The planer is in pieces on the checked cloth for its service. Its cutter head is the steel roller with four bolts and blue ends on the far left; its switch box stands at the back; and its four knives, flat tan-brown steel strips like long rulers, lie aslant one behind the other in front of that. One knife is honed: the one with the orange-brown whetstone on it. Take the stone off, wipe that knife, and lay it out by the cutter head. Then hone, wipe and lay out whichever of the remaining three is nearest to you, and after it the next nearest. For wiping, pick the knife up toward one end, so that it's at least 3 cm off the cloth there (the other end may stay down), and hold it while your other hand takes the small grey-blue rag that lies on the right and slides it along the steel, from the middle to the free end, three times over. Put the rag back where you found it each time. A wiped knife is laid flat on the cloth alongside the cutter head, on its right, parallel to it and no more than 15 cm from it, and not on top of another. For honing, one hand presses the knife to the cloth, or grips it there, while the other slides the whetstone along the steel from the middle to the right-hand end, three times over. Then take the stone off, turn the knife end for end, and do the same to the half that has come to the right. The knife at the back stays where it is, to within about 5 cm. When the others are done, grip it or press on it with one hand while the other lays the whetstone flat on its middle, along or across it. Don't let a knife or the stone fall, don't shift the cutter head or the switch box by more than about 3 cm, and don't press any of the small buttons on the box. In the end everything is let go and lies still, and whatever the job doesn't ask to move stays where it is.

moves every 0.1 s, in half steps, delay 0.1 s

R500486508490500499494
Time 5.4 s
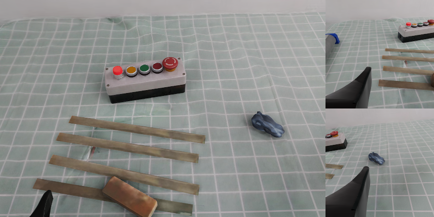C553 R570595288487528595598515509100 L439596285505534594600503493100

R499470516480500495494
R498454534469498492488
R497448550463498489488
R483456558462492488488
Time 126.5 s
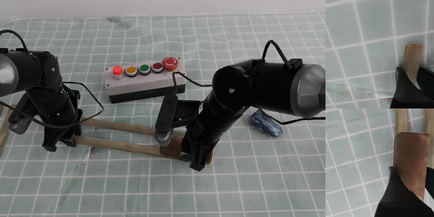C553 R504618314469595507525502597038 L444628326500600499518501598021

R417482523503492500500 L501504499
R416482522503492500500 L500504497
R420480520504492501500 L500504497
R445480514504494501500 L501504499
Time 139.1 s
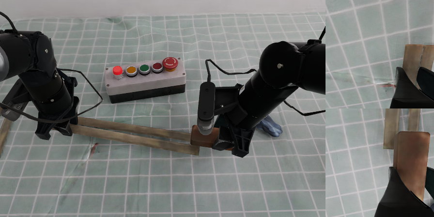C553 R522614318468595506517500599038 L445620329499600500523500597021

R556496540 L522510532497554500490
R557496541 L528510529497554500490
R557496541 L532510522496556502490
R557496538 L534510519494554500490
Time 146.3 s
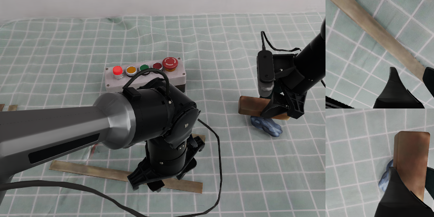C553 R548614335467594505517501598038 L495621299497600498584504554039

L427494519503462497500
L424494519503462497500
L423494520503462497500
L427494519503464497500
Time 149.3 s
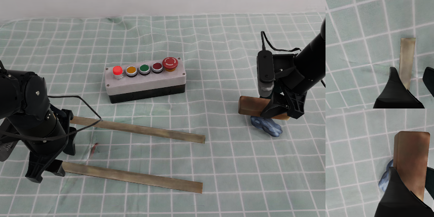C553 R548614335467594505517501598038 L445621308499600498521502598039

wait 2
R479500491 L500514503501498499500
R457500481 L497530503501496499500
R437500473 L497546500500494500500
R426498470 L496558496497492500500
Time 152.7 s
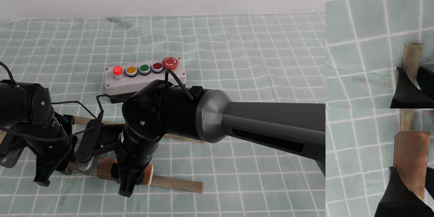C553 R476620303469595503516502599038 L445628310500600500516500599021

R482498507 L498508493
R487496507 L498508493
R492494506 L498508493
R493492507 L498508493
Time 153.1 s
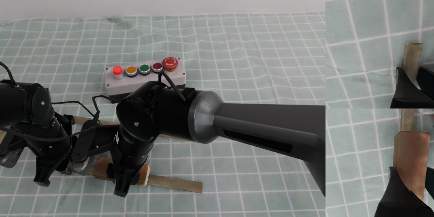C553 R474620303469595503516502599038 L445628310500600500516500599021

R493492507 L498508493
R492494506 L498508493
R493496504 L498508493
R496498502 L498508493
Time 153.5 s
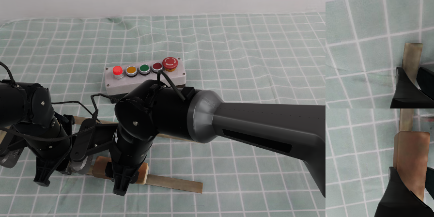C553 R473620304469595504516501599038 L445628310500600500516500599021

L498508493
L498508493
L498508493
L498508493
L498508493
R496512502 L498508493
R494526503 L498508493
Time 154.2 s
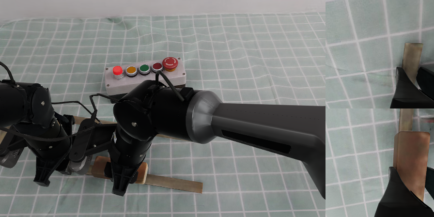C553 R473620304469595504516500599038 L445628310500600500516500599021

R494538503 L498508493
R496546502 L498508493
R530536495 L498508493
R561524489 L498508493
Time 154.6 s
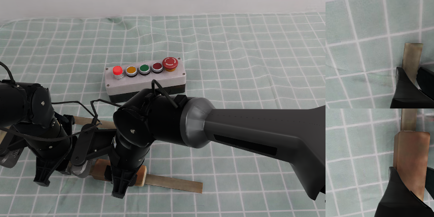C553 R473625304469595505516500599038 L445628310500600500516500599021

R582514484 L498508493
R594514482 L498508493
R599514481 L498508493
R599514481 L498508493
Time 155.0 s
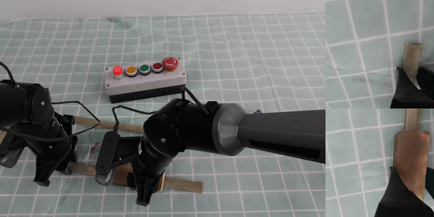C553 R483626302467594506515499599038 L445628310500600500517500599021

R599514481 L498508493
R599514481 L498508493
R597514480 L498508493
R599514478 L498508493
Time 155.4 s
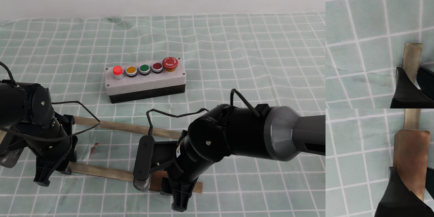C553 R498626299467594506515499599038 L445628310500600500517500599021

R600512477 L498508493
R598514475 L498508493
R568488482 L498508493
R538462486 L498508493
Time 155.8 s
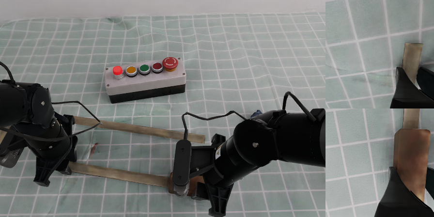C553 R512626297467594506515499599038 L445628310500600500517500599021

R487466496 L498508493
R451478505 L498508493
R429492510 L498508493
R422502512 L498508493
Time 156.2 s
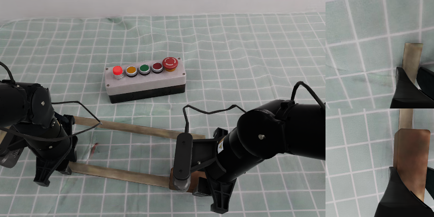C553 R509620298467594506515499599038 L445628310500600500517500599021

R422504509 L498508493
R424506510 L498508493
R424504510 L498508493
R422502512 L498508493
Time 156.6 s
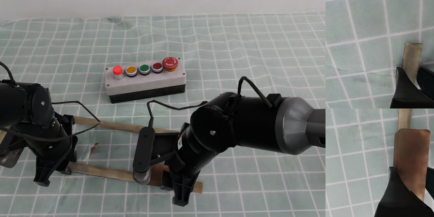C553 R494620300467594506515499599038 L445628310500600500517500599021

R424502510 L498508493
R424504510 L498508493
R424506510 L498508493
R424506510 L498508493
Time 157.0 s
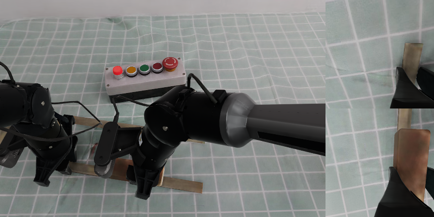C553 R480621303467594506515499599038 L445628310500600500517500599021

R453526505 L498508493
R480548500 L498508493
R530544492 L498508493
R561528489 L498508493
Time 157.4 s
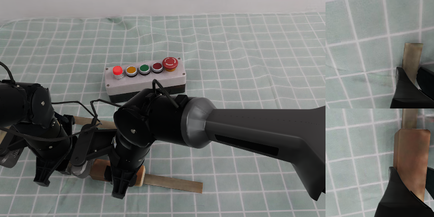C553 R472625304468595505516500599038 L445628310500600500517500599021

R582514487 L498508493
R596514484 L498508493
R599514484 L498508493
R599516484 L498508493
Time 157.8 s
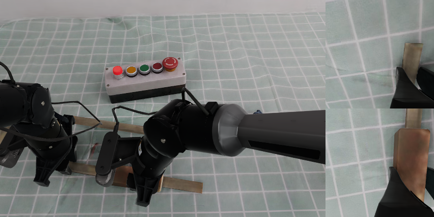C553 R483626302467594506515499599038 L445628310500600500517500599021

R599514481 L498508493
R600514479 L498508493
R600514477 L498508493
R599514478 L498508493
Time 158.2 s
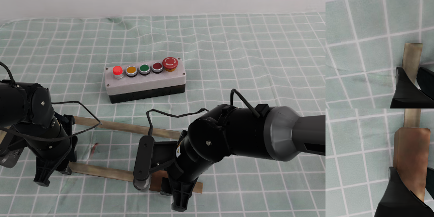C553 R498626299467594506515499599038 L445628310500600500517500599021

R599512478 L498508493
R597514477 L498508493
R568488482 L498508493
R538462486 L498508493
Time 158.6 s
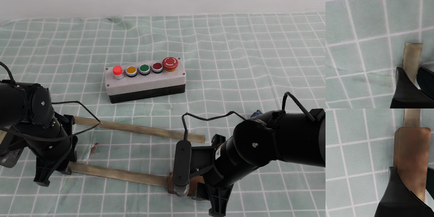C553 R512626297467594506515499599038 L445628310500600500517500599021

R489466495 L498508493
R455480504 L498508493
R429492510 L498508493
R422502512 L498508493
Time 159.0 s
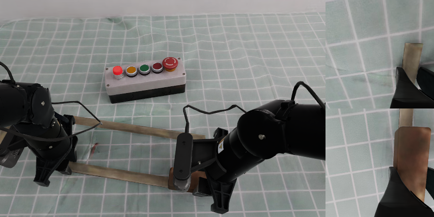C553 R509620298467594506515499599038 L445628310500600500517500599021

R421504510 L498508493
R424504510 L498508493
R424504510 L498508493
R422502509 L498508493
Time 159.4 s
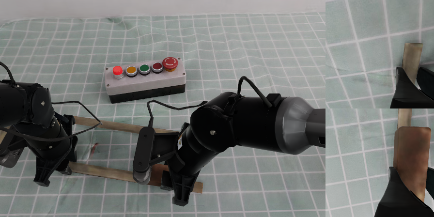C553 R494620301467594506515499599038 L445628310500600500517500599021

R424502510 L498508493
R422504512 L498508493
R422506512 L498508493
R424506510 L498508493
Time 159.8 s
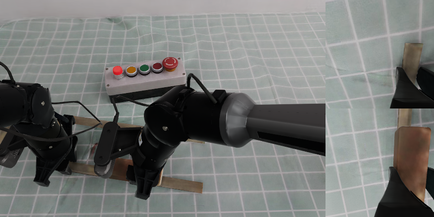C553 R480621303467594506515499599038 L445628310500600500517500599021

R453528505 L498508493
R482548499 L498508493
R530544492 L498508493
R561528489 L498508493
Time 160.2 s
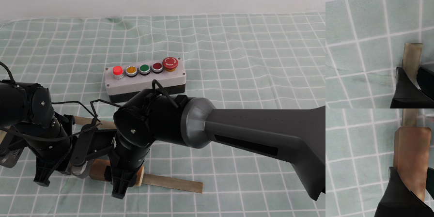C553 R473625304469595505516500599038 L445628310500600500517500599021

R582514487 L498508493
R596514484 L498508493
R599514484 L498508493
R597514482 L498508493
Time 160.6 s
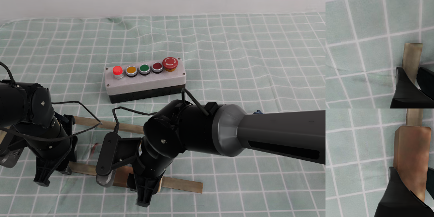C553 R483626301467594506515499599038 L445628310500600500517500599021

R597514482 L498508493
R599514481 L498508493
R600514479 L498508493
R599512478 L498508493
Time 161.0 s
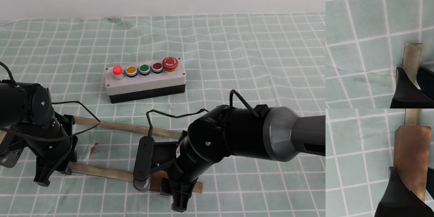C553 R496626300467594506515499599038 L445628310500600500517500599021

R599512478 L498508493
R596510478 L498508493
R566488483 L498508493
R538466486 L498508493
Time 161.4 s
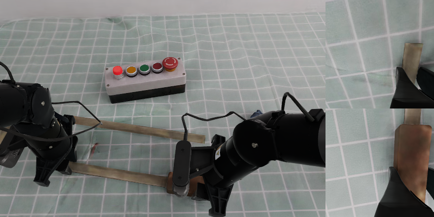C553 R512626297467594506515499599038 L445628310500600500517500599021

R537456494496506499500 L498508493
R550458500497510497500 L498508493
R569474506497512497500 L498508493
R581490508497516497500 L498508493
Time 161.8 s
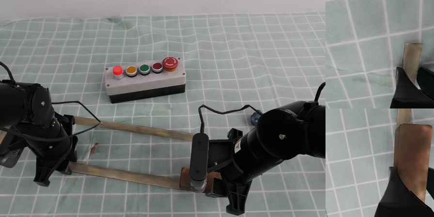C553 R518619297467594507518499598038 L445628310500600500517500599021

R588502507496516499500 L498508493
R588506504496514499500 L498508493
R585506501496514499500 L498508493
R582504501496516502500 L498508493
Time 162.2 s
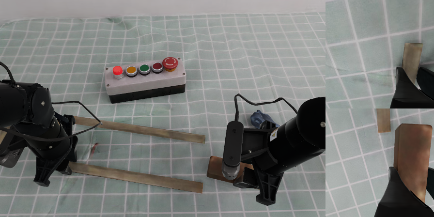C553 R531618300469594511527498596038 L445628310500600500517500599021

R582504501496516502500 L498508493
R581504500496516502500 L498508493
R575508497493516502500 L498508493
R565510496493514502500 L498508493
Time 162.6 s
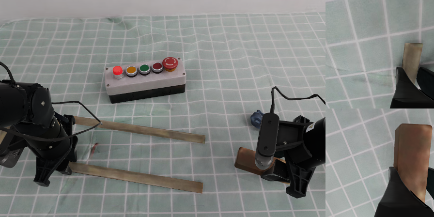C553 R545618304470594515536497593038 L445628310500600500517500599021

R548510493494510503500 L498508493
R527520490494506503500 L498508493
R512528487494502503500 L498508493
R507532487 L498508493
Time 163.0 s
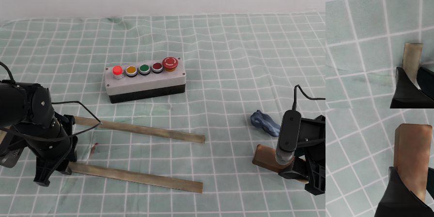C553 R552619304471594515540498591038 L445628310500600500517500599021

R504528490 L498508493
R504524493 L498508493
R501524493 L498508493
R503526491 L498508493
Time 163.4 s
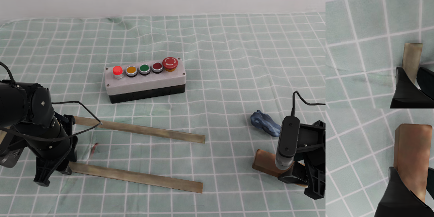C553 R553622304470594514540499592038 L445628310500600500517500599021

R503528491 L498508493
R503528491 L498508493
R503522491 L498508493
R503516491 L498508493
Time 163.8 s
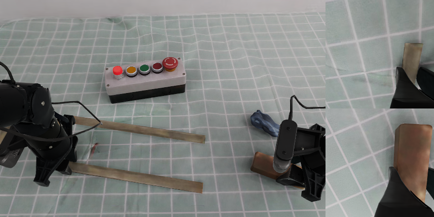C553 R553625304470594514539499592038 L445628310500600500517500599021

R503512491 L498508493
R503510489 L498508493
R503510489 L498508493
R503510489 L498508493
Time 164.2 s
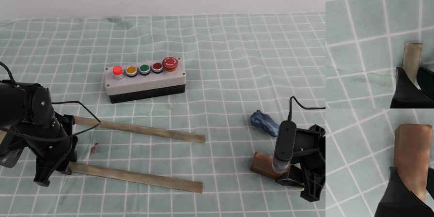C553 R553626304470594514540499592038 L445628310500600500517500599021

R501508493 L498508493
R501504496 L498508493
L498508493
L498508493
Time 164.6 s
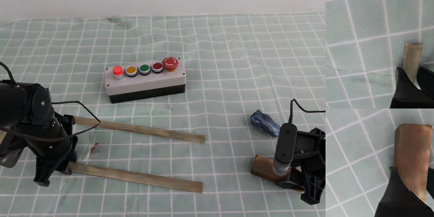C553 R553627303470594513541500591038 L445628310500600500517500599021

L498508493
L498508493
L498508493
L498508493
R501502499500500500524 L498508493
R500502500500500500524 L498508493
R500500500500500500514 L498508493
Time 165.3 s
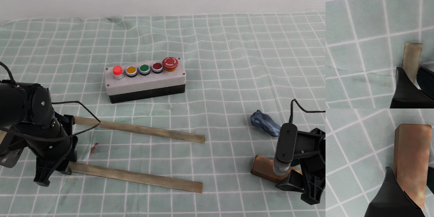C553 R553627303470594513541500591053 L445628310500600500517500599021

L498508493
L498508493
L498508493
R500480500 L498508493
R499460499 L498508493
R500440508 L498508493
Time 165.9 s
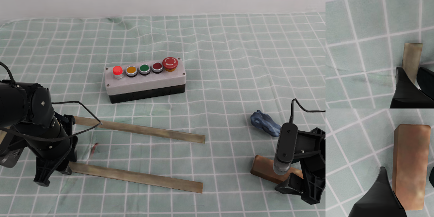C553 R553626303470594514542500591061 L445628310500600500517500599021

R500430514500502500500 L498508493
R502444535499508499500 L498508493
R504462554499516499500 L498508493
R504476568499520499500 L498508493
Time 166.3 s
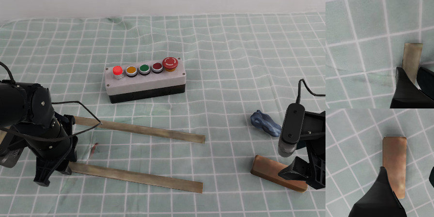C553 R553617307470594516545499589061 L445628310500600500517500599021

R506488569499520499500 L498508493
R505494547496514499500 L498508493
R505494541496512499500 L498508493
R504494540497510497500 L498508493
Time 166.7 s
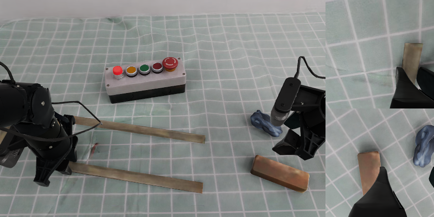C553 R553615318471594519554499584061 L445628310500600500517500599021

R505494541499510499500 L498508493
R505494532499508499500 L498508493
R503494525499506499500 L498508493
R505496521499506499500 L498508493
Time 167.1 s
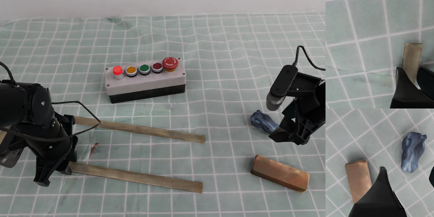C553 R553614324472594521559499581061 L445628310500600500517500599021

R503496520499506499500 L498508493
R503496520 L498508493
R503496520497504497500 L498508493
R505496518497504497500 L498508493
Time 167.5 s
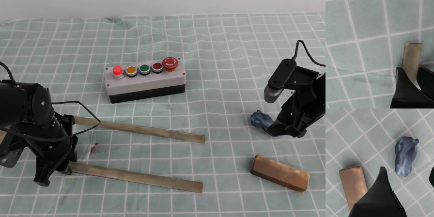C553 R553614327473594522562500579061 L445628310500600500517500599021

R505496513 L498508493
R502496507 L498508493
R503496503 L498508493
L498508493
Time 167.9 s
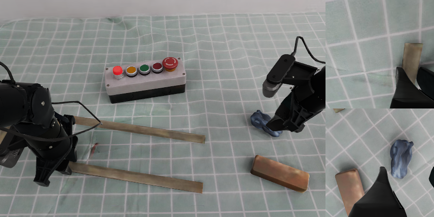C553 R554614329474594522563500578061 L445628310500600500517500599021

L498508493
L498508493
L498508493
L498508493
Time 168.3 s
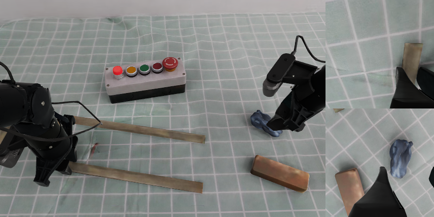C553 R554613329474594521563500578061 L445628310500600500517500599021

L498508493
L498508493
L498508493
L498508493
L498508493
L498508493
L498504496
L501500499
L501500499496500502514
L500500500497500500510
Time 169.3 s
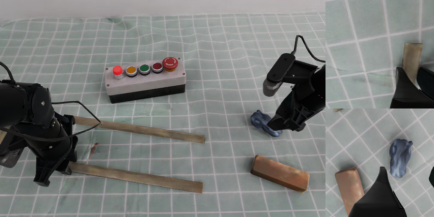C553 R554613329474594521563500578061 L445628310500600500517500599022

L500500500497498500507
hold
hold
hold
L500502500
